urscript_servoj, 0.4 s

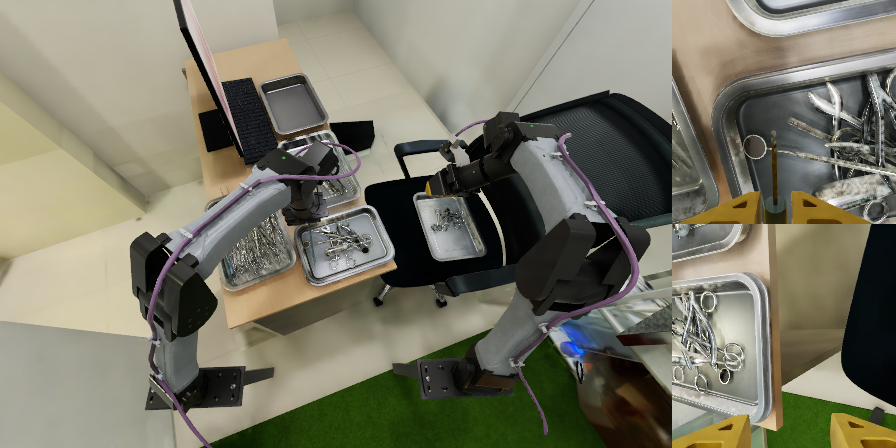R joints -8 116 104 -72 -35 -18, 419 -272 166, 16 55 -82, 25 -82 -51, 29. L joints -37 123 113 -71 -5 -44, 371 49 130, 17 -2 -98, 13 -99 4, 8. Camera 48 -9 736, 45 -2 -89, -3 -100 0
servoj([-0.1328, 2.0293, 1.8198, -1.2573, -0.6037, -0.3101]) # right
rq_move(176) # right
servoj([-0.6432, 2.1516, 1.9731, -1.2394, -0.0858, -0.7672]) # left
rq_move(233) # left

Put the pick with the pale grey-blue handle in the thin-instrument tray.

rq_move(178) # right
servoj([-0.4896, 2.0763, 1.8490, -1.1689, -0.0153, -0.6948]) # left
rq_move(246) # left
